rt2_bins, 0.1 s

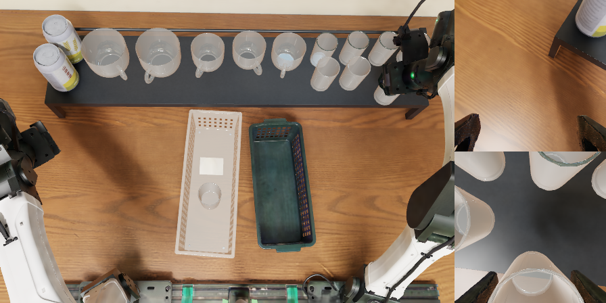R 467 -342 170, 38 5 -92, 16 -99 1, 52. L 290 427 220, 54 33 -77, 52 -85 0, 70. Camera 45 52 928, 31 -2 -95, 0 -100 3

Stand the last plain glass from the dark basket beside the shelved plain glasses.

0 129 127 125 128 128 128 144 128 128 128 128 128 128 57
